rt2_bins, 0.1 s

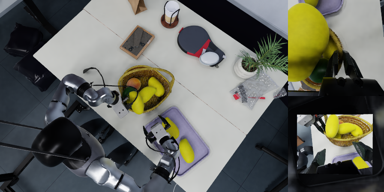R 277 -150 121, 28 86 -43, 96 -25 11, 81. L 261 2 74, 22 -39 -89, -91 24 -33, 11. Camera 146 -216 1075, 20 18 -96, 65 -76 0

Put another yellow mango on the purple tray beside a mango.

0 128 134 130 135 129 126 1 128 128 128 128 128 128 255
